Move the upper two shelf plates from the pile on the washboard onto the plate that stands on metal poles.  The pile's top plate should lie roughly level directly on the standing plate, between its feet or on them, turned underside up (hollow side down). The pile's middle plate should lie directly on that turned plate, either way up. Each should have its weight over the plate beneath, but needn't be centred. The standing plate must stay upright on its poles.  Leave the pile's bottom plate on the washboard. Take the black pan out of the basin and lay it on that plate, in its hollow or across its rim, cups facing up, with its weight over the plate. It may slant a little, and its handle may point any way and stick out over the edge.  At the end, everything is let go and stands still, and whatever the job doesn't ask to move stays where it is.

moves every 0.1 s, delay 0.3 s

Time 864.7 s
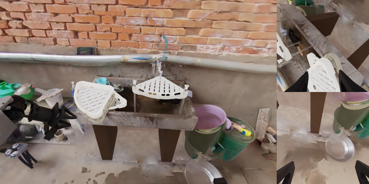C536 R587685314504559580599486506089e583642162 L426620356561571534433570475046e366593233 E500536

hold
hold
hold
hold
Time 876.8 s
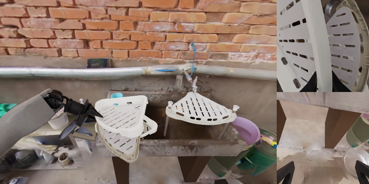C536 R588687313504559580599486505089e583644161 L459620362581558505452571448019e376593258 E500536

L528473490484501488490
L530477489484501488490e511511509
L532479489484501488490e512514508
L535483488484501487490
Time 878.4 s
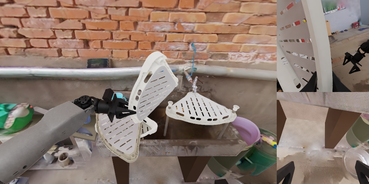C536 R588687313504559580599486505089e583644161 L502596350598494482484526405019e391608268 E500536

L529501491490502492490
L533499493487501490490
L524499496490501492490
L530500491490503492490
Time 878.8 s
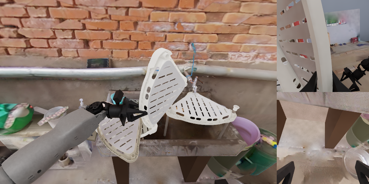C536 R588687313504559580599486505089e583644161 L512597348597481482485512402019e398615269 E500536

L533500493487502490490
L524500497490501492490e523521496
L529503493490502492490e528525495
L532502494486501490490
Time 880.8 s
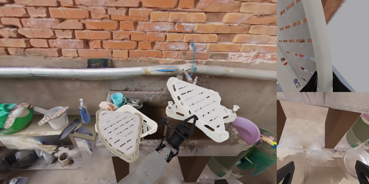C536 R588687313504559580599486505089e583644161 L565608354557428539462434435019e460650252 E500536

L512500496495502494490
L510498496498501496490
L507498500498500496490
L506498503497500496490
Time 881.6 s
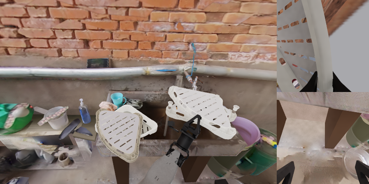C536 R588687313504559580599486505089e583644161 L570611358549429551453429447018e471651248 E500536

L504497497
L499493498
L498492498
L500493497
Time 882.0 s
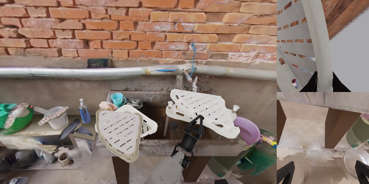C536 R588687313504559580599486505089e583644161 L573612358547430555451428451018e473651249 E500536

L501495497
L500497499
hold
hold
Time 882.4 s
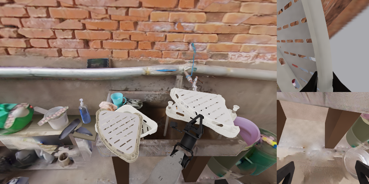C536 R588687313504559580599486505089e583644161 L572610358546429554450430449018e473651249 E500536

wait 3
L501504508504500495490
L501509516508500490490
L505509516504500494490
L507508510501500498490
L503509502501501497490e502495511
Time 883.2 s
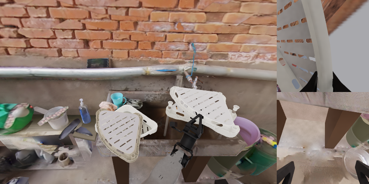C536 R588687313504559580599486505089e583644161 L571613361540422548446437444018e476649252 E500536

L503513503e500495512
L502513504
L497509504
L497510503
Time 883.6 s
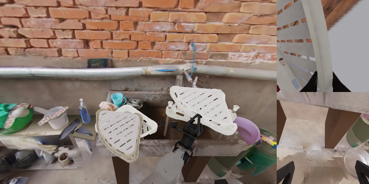C536 R588687313504559580599486505089e583644161 L573616362538420547443440444018e480647256 E500536

L499510502
L500509501e497497507
L500510501e496497508
L500507502
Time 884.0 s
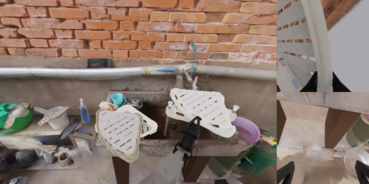C536 R588687313504559580599486505089e583644161 L572619363538420547443440444018e479646258 E500536

L497504504501499500532
L499502502500499500532
L500502502499500500529
L500504502498500501509
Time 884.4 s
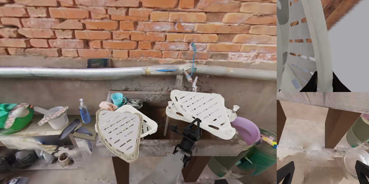C536 R588687313504559580599486505089e583644161 L572620362538419546443441443031e479645259 E500536

L501506502
L500505501
L500503501
L500502501
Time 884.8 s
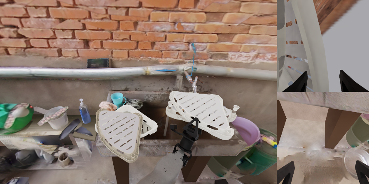C536 R588687313504559580599486505089e583644161 L572620362538419546443441443049e479645259 E500536

hold
hold
hold
L495511494
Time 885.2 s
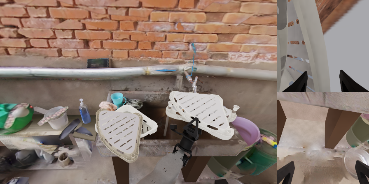C536 R588687313504559580599486505089e583644161 L572621362537419546443441443049e478646258 E500536

L489522487
L485531483
L484537482
L478530482495495503500
L472519481492490503500
L473512482493491502500
L473514482491491503500
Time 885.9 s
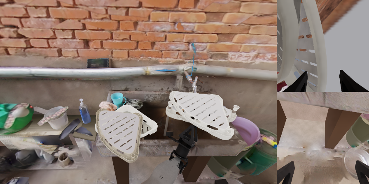C536 R588687313504559580599486505089e583644161 L566631357538421549445439443049e474649252 E500536

L470515483490489504500
L471508483493490502500
L473515482491491503500
L471516482489489503500
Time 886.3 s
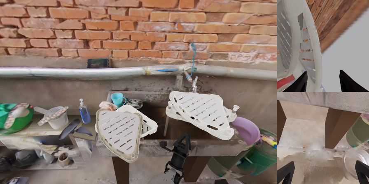C536 R588687313504559580599486505089e583644161 L554634350531430564457430443049e464655238 E500536

L473510481492491502500
L473513482492491503506
L471514482491489504506e489503460
L473511484492490503500e493502463
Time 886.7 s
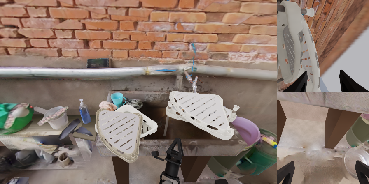C536 R588687313504559580599486505089e583644161 L545638345524438575466422447049e457657227 E500536

L474514480491491502505
L475515478490490503500
L474513482492490503500
L473513483492490503500
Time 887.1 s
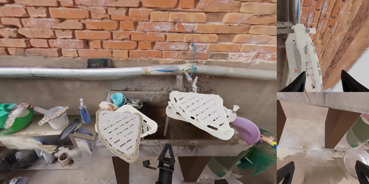C536 R588687313504559580599486505089e583644161 L535643340516449584475415453055e453658214 E500536

Re500500500 L484508489495494502500e492498484
L480508487494493502500e490498482
L482508489494493502500
Re500500500 L487505491496496502508e488498493
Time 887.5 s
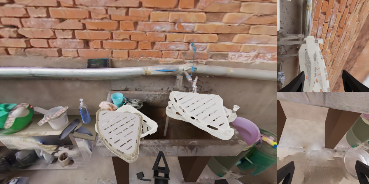C536 R588687313504559580599486505089e583644161 L526647334506459591484410461057e449657205 E500536

Re500500500 L497503495499499501508e486498505
L487508492495495502505
Re500500500 L485503496497495502500e486498501
L478506491495493503500
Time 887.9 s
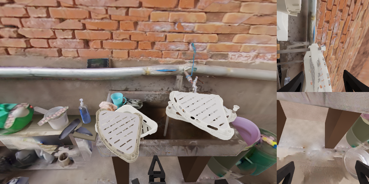C536 R588687313504559580599486505089e583644161 L522650330502466594487407466063e446657201 E500536

L482509489494493503500
Re500500500 L488508492496496502500e490498497
L486508490495495502500
Re500500500 L488506493496495502500e488497501
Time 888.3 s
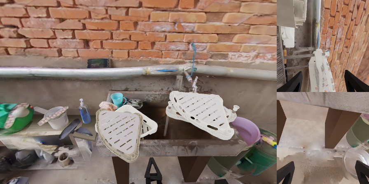C536 R588687313504559580599486505089e583644161 L514653328493472596494404472064e441656201 E500536

Re500500500 L492500497499497501500e490498505
hold
L500498501
L499498501
